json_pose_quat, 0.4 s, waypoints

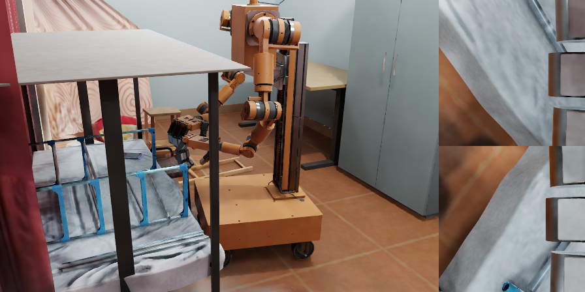R 359 -65 151, 0 0 -100, -100 6 0, 35, tips -134 -54 130, -133 -94 128, -111 -122 127, -88 -147 114. L 348 170 152, -1 0 -100, 96 29 -1, 35, tips -133 62 127, -130 103 125, -106 129 125, -82 153 114. Base. Camera 592 2126 964, -17 -92 -34, -98 18 0
{"right": {"position": [0.359, -0.065, 0.151], "rotation": [0.003, 0.685, -0.728, 0.000], "gripper": 0.035, "thumb": [-0.134, -0.054, 0.130], "index": [-0.133, -0.094, 0.128], "middle": [-0.111, -0.122, 0.127], "ring": [-0.088, -0.147, 0.114]}, "left": {"position": [0.348, 0.170, 0.152], "rotation": [0.005, -0.597, -0.803, 0.003], "gripper": 0.035, "thumb": [-0.133, 0.062, 0.127], "index": [-0.130, 0.103, 0.125], "middle": [-0.106, 0.129, 0.125], "ring": [-0.082, 0.153, 0.114]}, "base": [0.000, 0.000, 0.000]}

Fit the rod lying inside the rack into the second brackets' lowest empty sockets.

{"right": {"position": [0.451, 0.000, 0.078], "rotation": [-0.002, 0.686, -0.728, 0.002], "gripper": 0.034, "middle": [-0.110, -0.122, 0.127]}, "left": {"position": [0.437, 0.174, 0.079], "rotation": [0.001, -0.601, -0.800, 0.004], "gripper": 0.034}}
